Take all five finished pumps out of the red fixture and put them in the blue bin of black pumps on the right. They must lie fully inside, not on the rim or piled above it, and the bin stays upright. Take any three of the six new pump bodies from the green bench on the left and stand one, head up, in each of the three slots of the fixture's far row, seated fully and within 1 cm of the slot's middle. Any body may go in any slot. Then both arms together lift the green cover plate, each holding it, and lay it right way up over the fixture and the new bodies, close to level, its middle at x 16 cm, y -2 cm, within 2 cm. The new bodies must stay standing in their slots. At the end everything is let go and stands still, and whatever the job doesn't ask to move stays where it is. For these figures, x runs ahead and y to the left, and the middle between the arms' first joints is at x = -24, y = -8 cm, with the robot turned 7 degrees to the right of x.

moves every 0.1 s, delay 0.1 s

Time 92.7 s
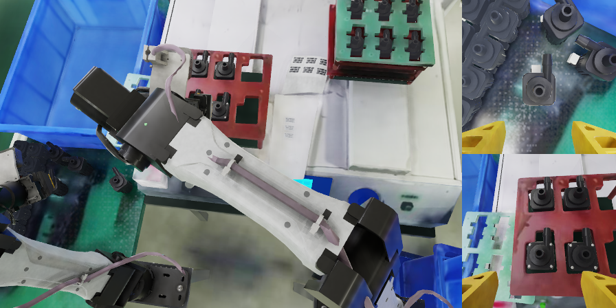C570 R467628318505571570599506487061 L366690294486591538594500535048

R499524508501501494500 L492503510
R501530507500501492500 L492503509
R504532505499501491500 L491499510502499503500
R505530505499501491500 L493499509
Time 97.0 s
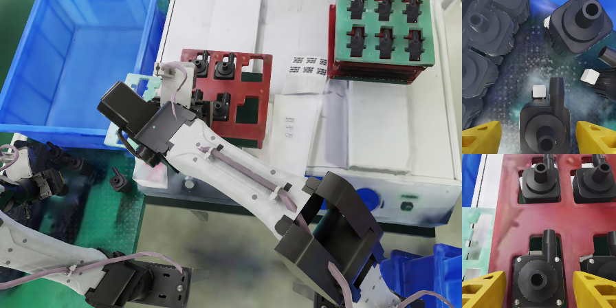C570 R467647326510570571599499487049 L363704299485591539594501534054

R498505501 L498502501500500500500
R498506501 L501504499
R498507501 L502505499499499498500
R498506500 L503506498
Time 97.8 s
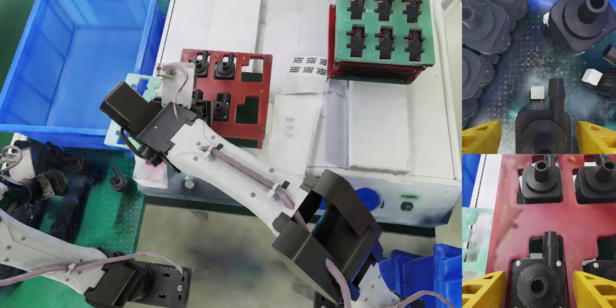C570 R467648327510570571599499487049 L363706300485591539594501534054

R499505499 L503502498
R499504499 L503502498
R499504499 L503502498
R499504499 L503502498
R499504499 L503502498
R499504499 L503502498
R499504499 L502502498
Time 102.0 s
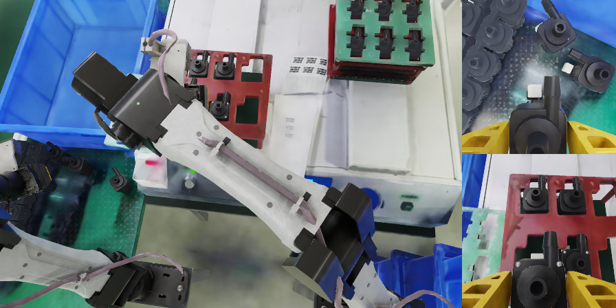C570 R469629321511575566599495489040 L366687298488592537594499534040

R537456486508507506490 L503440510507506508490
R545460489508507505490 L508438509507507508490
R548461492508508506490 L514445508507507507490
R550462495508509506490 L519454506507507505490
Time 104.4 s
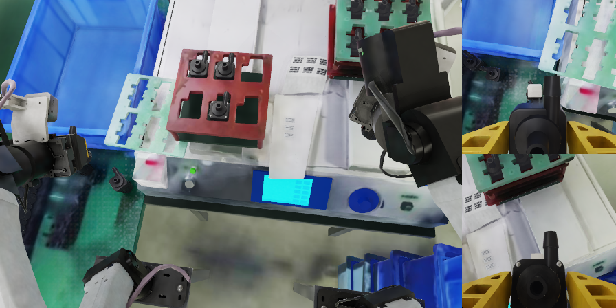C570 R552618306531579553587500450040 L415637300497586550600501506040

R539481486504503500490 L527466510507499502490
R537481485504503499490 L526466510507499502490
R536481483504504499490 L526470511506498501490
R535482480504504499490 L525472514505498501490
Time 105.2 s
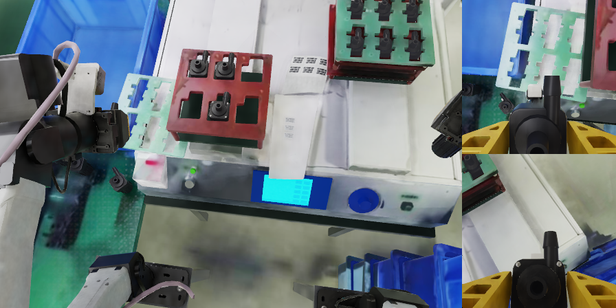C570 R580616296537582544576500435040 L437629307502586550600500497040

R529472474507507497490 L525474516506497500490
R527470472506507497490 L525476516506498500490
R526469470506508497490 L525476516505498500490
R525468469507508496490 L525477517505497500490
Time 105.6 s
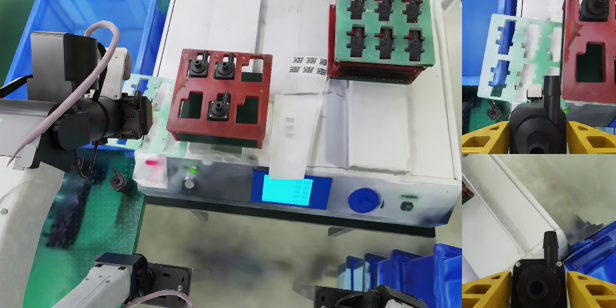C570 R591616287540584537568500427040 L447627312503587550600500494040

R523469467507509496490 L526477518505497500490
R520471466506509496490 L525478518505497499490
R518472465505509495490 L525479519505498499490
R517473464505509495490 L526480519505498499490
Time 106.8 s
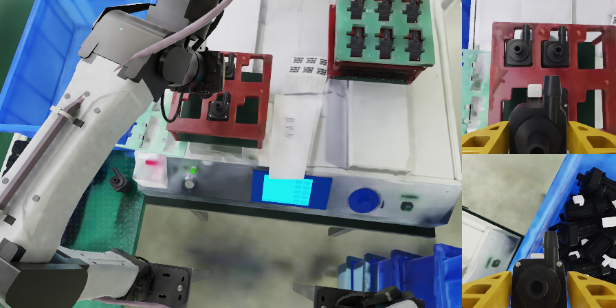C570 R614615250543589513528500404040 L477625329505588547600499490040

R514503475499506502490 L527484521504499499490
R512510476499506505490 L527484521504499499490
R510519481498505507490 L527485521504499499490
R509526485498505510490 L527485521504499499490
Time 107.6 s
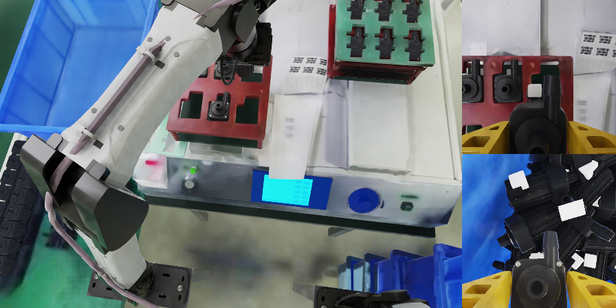C570 R621632236519598502511500401040 L496627340506590544599500488040

R507514495499502504490 L509492515505499499490
R506509497499502502490 L508489513505499498490
R505504497499501500490 L505492509505499499490
R505501498500501499490 L503492507505499499490
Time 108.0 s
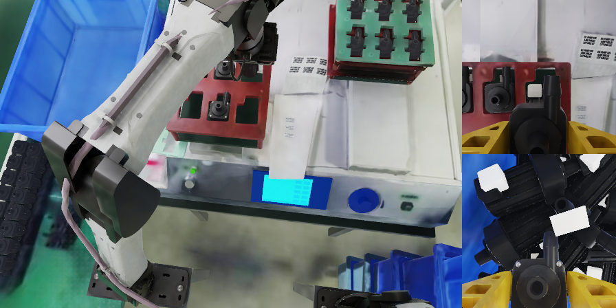C570 R622640234510600501508500400040 L498631343505590543599500488040

R504499498500501499490 L502494506504499499490
R504498499 L500498504
R504498500500501498490 L499501503501499501490
R504498500500501498490 L498504502
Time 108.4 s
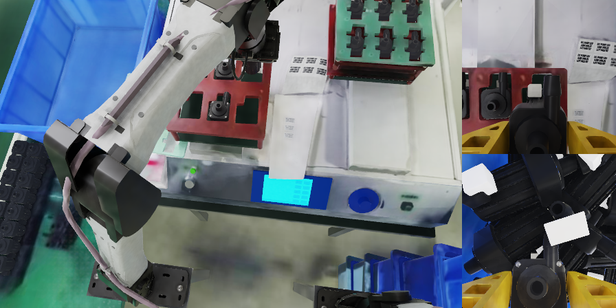C570 R623642233507600501507500400040 L499631344506589544599499488040

R504496500 L498502502
R504496500500501498490 L498500502
R504496500 L499498504
R504495500 L499497504
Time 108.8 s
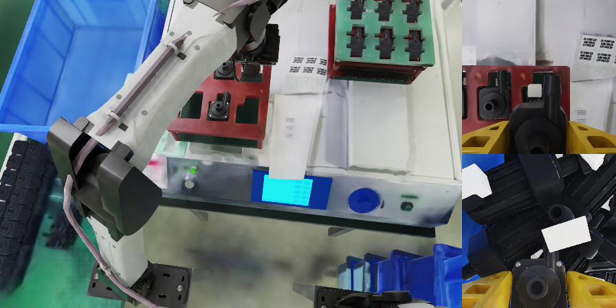C570 R623643233505600501507500400040 L499633344505590543599500488040

R504493500500500497490 L499498503
R503493501500500497490 L499497503
R504492501500500497490 L499496503
R503492501500500496490 L498496503
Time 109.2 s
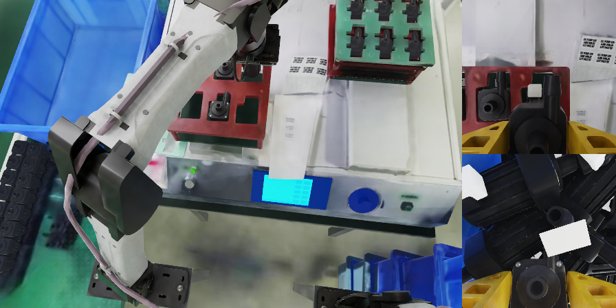C570 R623644233504600500506500400040 L499633344505590543599500488040

R503491501500500496490 L498496503
R503491501500500496490 L498495503
R503491501500500496490 L498495502
R503491501500500496490 L498495503
R503491501500500496490 L498495503
R503491501500500496490 L498495503
R503491501500500496490 L498495502
R503492501500500496490 L499495502
R503492501500500497490 L498495502
R503494500 L498495502
R503495500 L498495502
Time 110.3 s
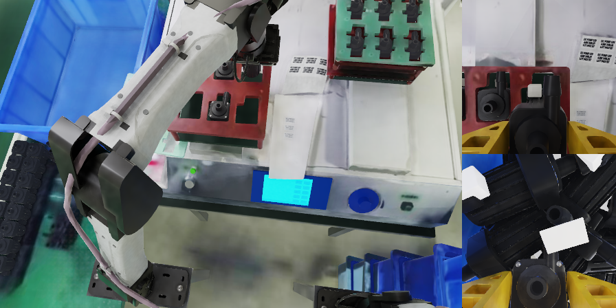C570 R623643233506600501506500400040 L499633344505590543599500488040

R503495500 L498496502
R503495500 L498495502
R503495501 L498496502
R503496500 L498496501
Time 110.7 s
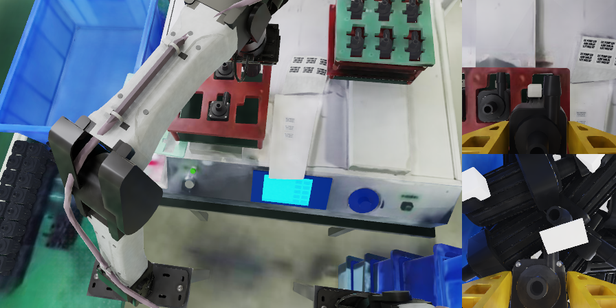C570 R623643233506600501506500400040 L499633345505590544599500488040

R501497500 L498496501
R501498500 L499496501
R501498500 L499496501
R501498500 L498496501
R501498500 L499495501
R501498500499500499523 L499498503
R500499500499500499523 L500501504
R499499499499501500520 L500503504501499501490
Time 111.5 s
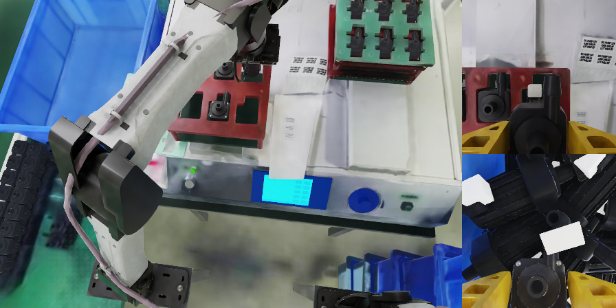C570 R624642233507600501506500400051 L499633345505590544599500488040

L499506503499498502490
L500508503
L500508503499499502490
L500503502
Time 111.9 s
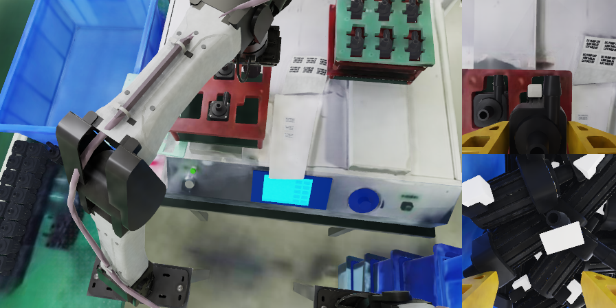C570 R624642233507600501506500400061 L500636346504590543599501489040

L500502502
L499504502500500501490
L499507502
L499507501499500502490
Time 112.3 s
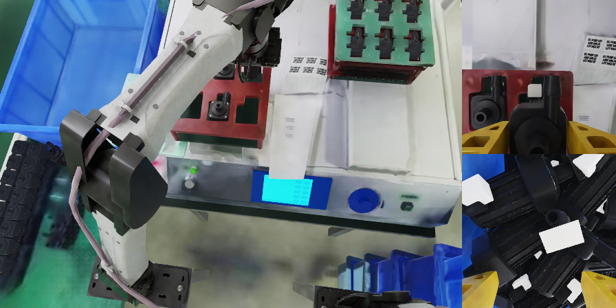C570 R624642233507600501505500400061 L500638346504591542599501489040

L498506500500500500490
L498504499502500499490
L497504498
L497498497
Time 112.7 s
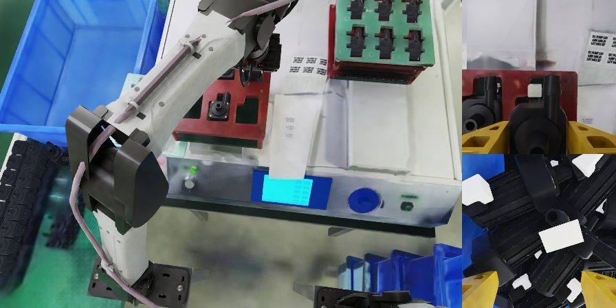C570 R624642233507600501505500400061 L500643346503591541599502489040

L498492498503500497490
L498489499503500497490
L498488498503500497490
L499486498504500496490
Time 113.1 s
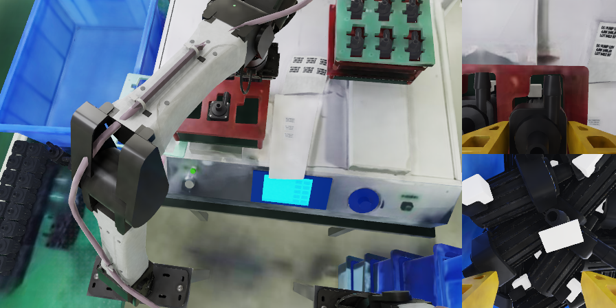C570 R624642233507600500505500400061 L499648345502592539599503489040

L499488498504500496490
L499487498504500496490
L500486498504500495490
L500485498504501495490
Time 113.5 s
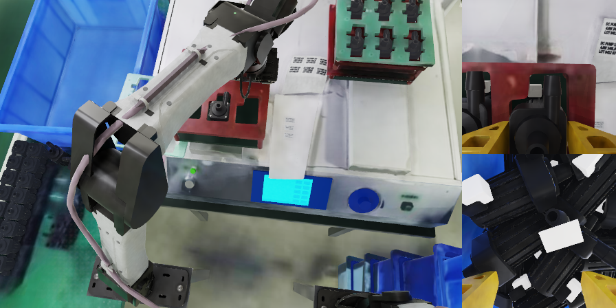C570 R624642233507600500505500400061 L499651345502592540599502489040

L500488497503501496490
L500490497501501497490
L500493497
L500496497
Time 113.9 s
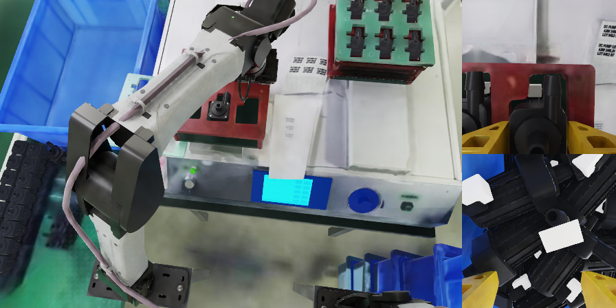C570 R624642233507600500505500400061 L499651345503591541599501489040

L500499497
L499502497499501498490
L499505496
L499504496
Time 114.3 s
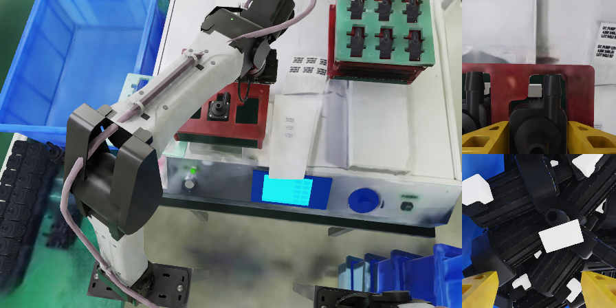C570 R624642233507600500505500400061 L499651345504590543599501489040

L499504496
L499504496
L499504496
L499504496
L499504496
L499504496
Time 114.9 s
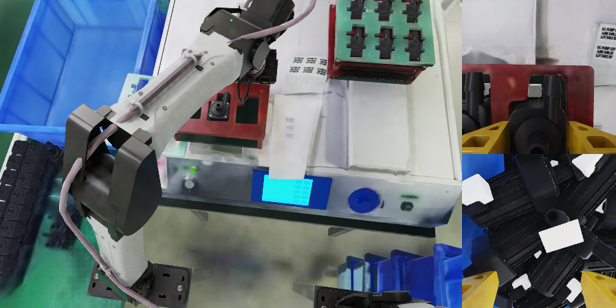C570 R624642233507600500505500400061 L499651345504590543599500489040

L499504497
R499491500501499495500 L499504497497500499514
R497480500501499491500 L499504497497500499510
R495468500501500485500 L499504497498500499509
R493463500502500482500 L497504497
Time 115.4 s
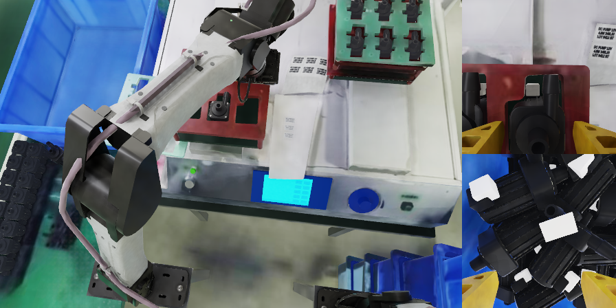C570 R624638233514599501505500400061 L500651345506590543599499489050

R496476500501500488500 L497504497
R494478504501498488500 L499487498500500499500
R493477507501497488500 L500470499503500497500
R487478519502493487500 L500458494504500496500
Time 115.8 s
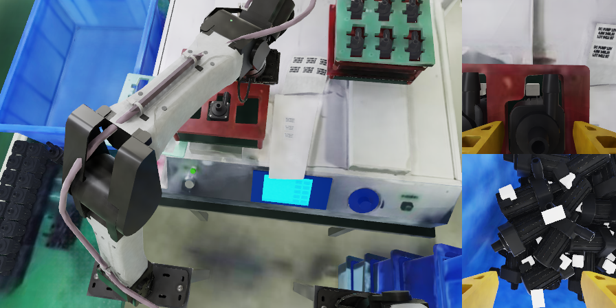C570 R622626233532595502506500400061 L500651345505591542599500489050

R483484528502490489500 L501447492505500495500
R483494532502489493500 L502439491506500494500
R484503533501489497500 L498438492508500494500
R485506534501490498500 L493443490507500494500
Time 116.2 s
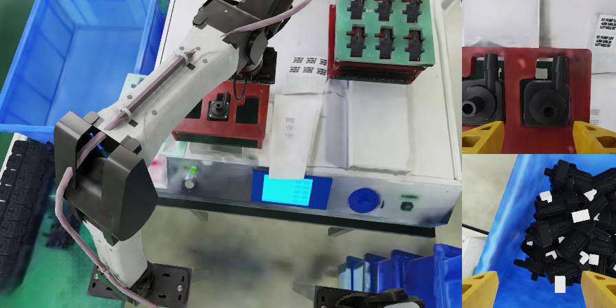C570 R616619243545589510520501402061 L497644341504592540599501489050

R485507534501490498500 L490450488506501495500
R485507534501490498500 L482463490505501496500
R484507535500490499500 L476474490505502497500
R485507534500491499500 L468486488502502499500
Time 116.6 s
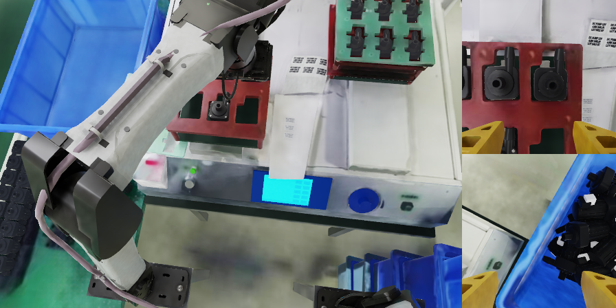C570 R610618255547586519536501407061 L494635337506591542599499489050

R486508534500491499500 L466490490
R486509535500491499500 L469489491503503499500
R486509535500491499500 L471487492504504499500
R486510535500491499500 L471485492504504499500
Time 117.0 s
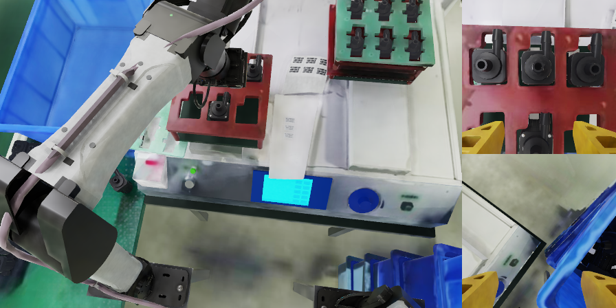C570 R603618268546584528551501414061 L483636334504591541600500490050

R485512535499491500500 L470485492504504499500
R485514535498491500500 L471487492504504498500
R482514534498491500500 L471487492504505498500
R479513533498491499500 L471487492504505499500
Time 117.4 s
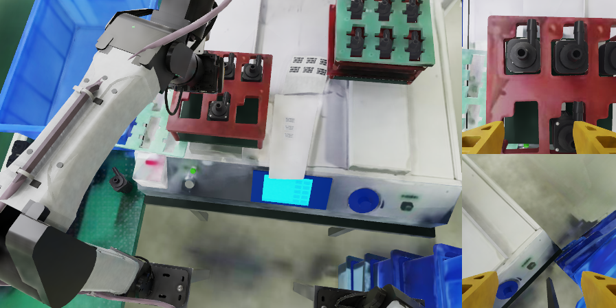C570 R596618280544582537563502422061 L472635332505591542599500490050

R477512531499491499500 L472487492504505499500
R475512528499492499500 L472488492504505499500
R473512526499492499500 L472488492504505499500
R473512525499493499500 L473489492504505499500
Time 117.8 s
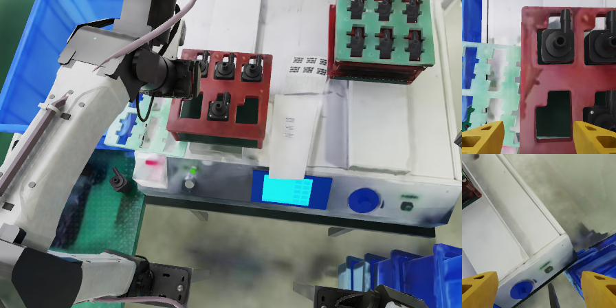C570 R587618290540580545574502433061 L462635330504590543599500489050

R471513523499493499500 L474489492504505499500
R469514521498494499500 L474489492504506499500
R468514520498494499500 L474489492504506499500
R468511519499495499500 L474489492505506499500
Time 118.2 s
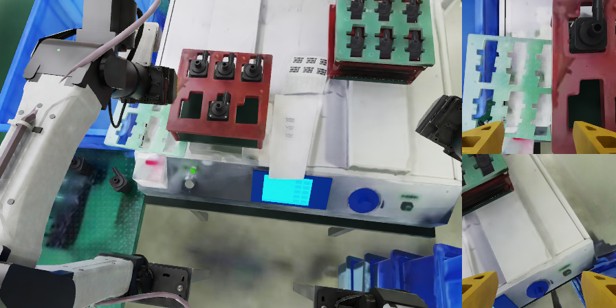C570 R574618298534578552582502443061 L451635328505590543599500488050

R467509517500496498500 L475489492505506499500
R467507517501497498500 L475489492505506500500
R466504516502497498500 L475489493504506500500
R466501515503498499500 L475490493504506500500
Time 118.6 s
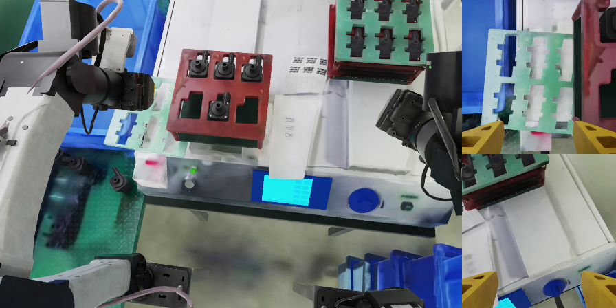C570 R561619302529577556588501452061 L441635326505590544599501488050

R465497516504498499500 L475490492504506500500
R464497515504499499500 L476490491504507499500
R463497514504499499500 L476490491504507499500
R462500513503499500500 L477490491504507500500
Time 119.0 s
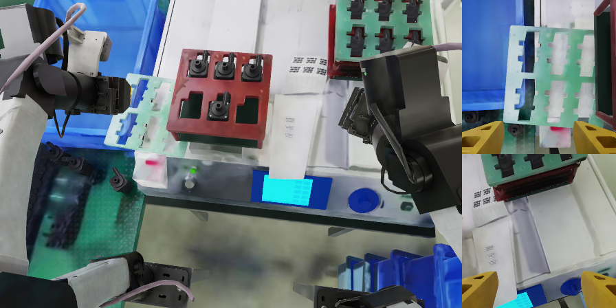C570 R547620305525576560591502459061 L430634325505589545599501487050

R462500512503499500500 L477493492503507500500
R462501512503499499500 L476497494503507499500
R462501511503499499500 L476499495502507499500
R462502511503499499500 L481509499501507499500
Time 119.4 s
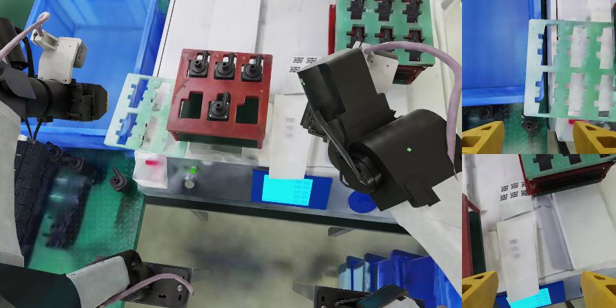C570 R533620307521575563594502466061 L420634322505589546599502486050

R461502511503499499500 L486518501501507498500
R461502511502499499500 L489522503501507498500
R460502512502498499500 L496525505501506498500
R460502511503498499500 L502525508501505498500
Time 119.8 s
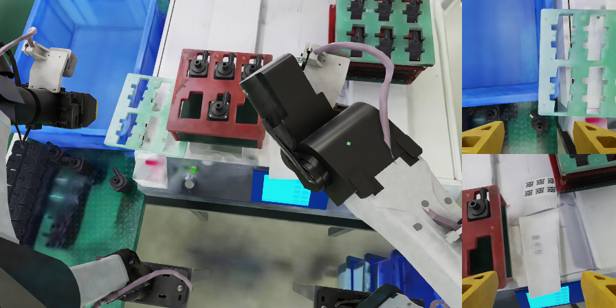C570 R518620309517574565596503472061 L413641322507589545598501483050

R461503510503498499500 L506525508501504498500
R460503511503498499500 L508526509501504498500
R459503512503498499500 L509527510501503498500
R458504512503497499500 L511527510500503498500
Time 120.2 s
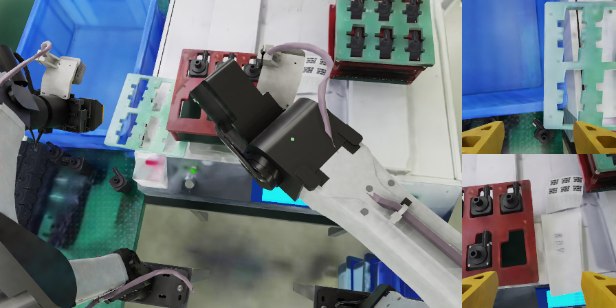C570 R504621310513573567598503478061 L413651325507588546598502481050

R458507512502497499500 L511525509500503498500
R458509513503497499500 L509523508
R459510514503497499500 L508521508
R469520514502498497500 L507517506
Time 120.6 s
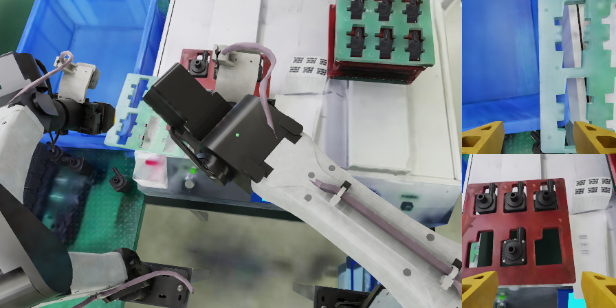C570 R490622312508572569599503484061 L415660328509588547598502478050

R479526515501499497500 L506511504
R488530514500500496500 L505507503
R492529511499500495500 L504504503
R495531508498499494500 L504504503
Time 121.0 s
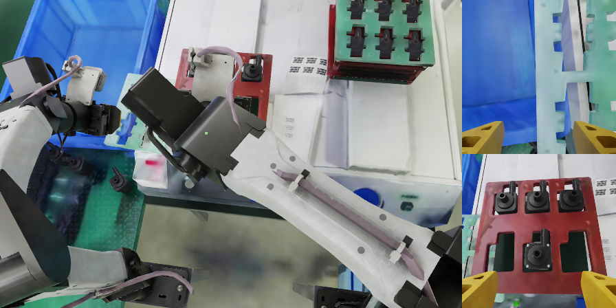C570 R482626316506571571599506487061 L416664329509588546598501478050

R497530506497499493500 L503503503
R500529506497499493500 L503502502
R500527506498499494500 L503501502
R501527506498500494500 L503500502
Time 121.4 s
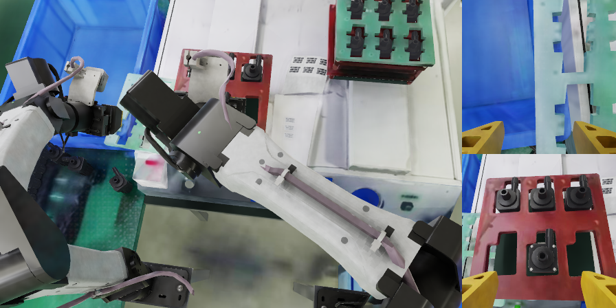C570 R481630317506571571599505487061 L416665330510588546598501478050

R502528506497500494500 L503500502
R503528507497500494500 L503500502
R503526506498500494500 L502500502
R503524504498500494500 L502500502
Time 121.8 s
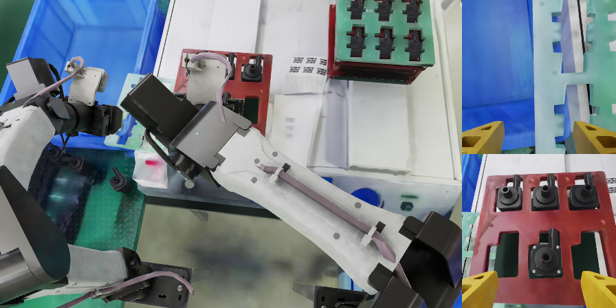C570 R480632318505570571599505488061 L416665330510588546598501478050

R503524504497500494500 L502500502
R504522504497500495500 L502499502
R504522504498500495500 L502499502
R504520504498500495500 L502499502
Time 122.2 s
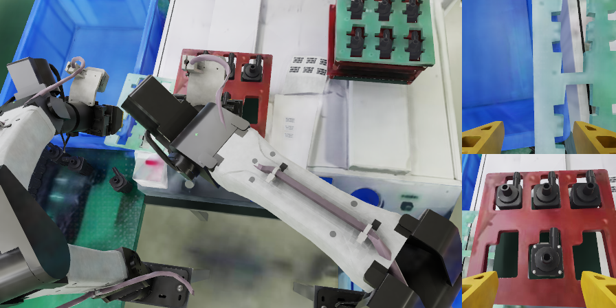C570 R480633318505570571599504488061 L416665330510588546598501478050

R505519504497500495500 L502499502
R504518504497500495500 L502499502
R504518504498500495500
R504518504498500495500
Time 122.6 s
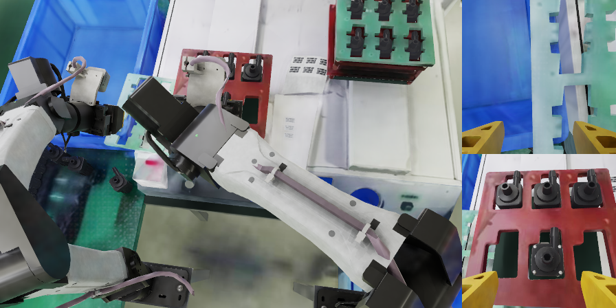C570 R480634318505570571599504489061 L417665330510588546598500478050

R504518504497500495500
R504518503497501495500
R504518504497501495500
R504517504498501495500
R504516504498501496500
R504516504498501496500
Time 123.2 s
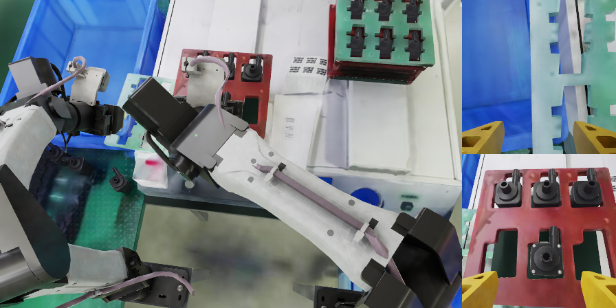C570 R480634318506571571599503489061 L417665330510588546598500478050

R504516504498501496500
R504516504498501496500
R504516504498501496500
R504516504498501496500
R504514504498501496500
R504510503499500497500
R503505502
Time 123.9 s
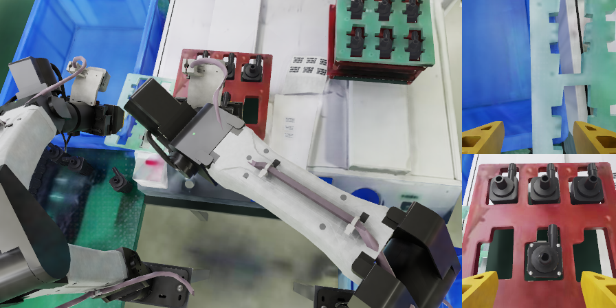C570 R480637319508572569599501488061 L417665330510588546598500478050

R502502501
R502501501
R502501501
hold
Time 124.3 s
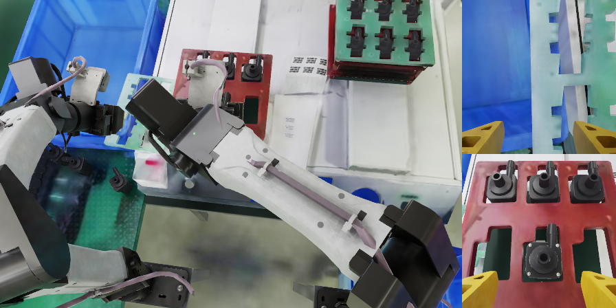C570 R480638319508572569599500489061 L417665330510588546598500478050

hold
hold
hold
R501505503500501500491 L501505503
R502511506500502500491 L503511505
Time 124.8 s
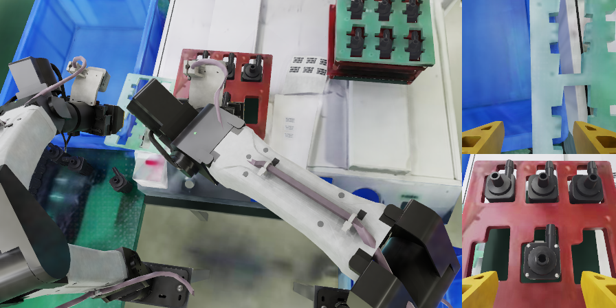C570 R481638319508572569599500489059 L417665330510588546598501478050

R503516507500502500495 L505516505
R503521507 L506518501497500499500
R503517504 L504516497496500499500
R502514504 L502515495497499499500
